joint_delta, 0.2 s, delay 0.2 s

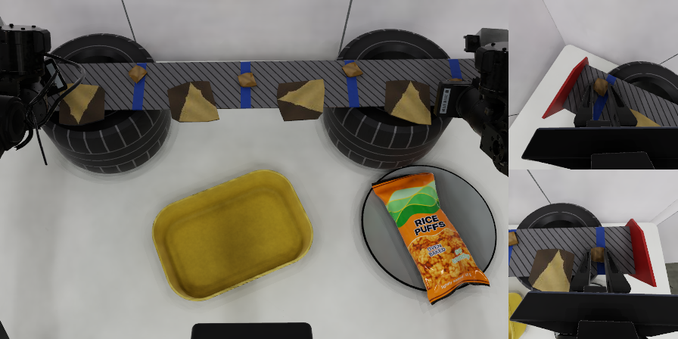R joints 5 108 -88 18 -4 3, 473 -313 171, 78 -1 -62, -2 -100 0, 24. L joints -5 112 -96 27 24 -23, 480 370 171, 70 36 -62, 48 -88 2, 28. Camera 5 -2 851, 42 1 -91, 1 -100 0

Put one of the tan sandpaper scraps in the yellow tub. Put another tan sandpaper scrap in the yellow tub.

R502500488524499502476 L498499483530496502472
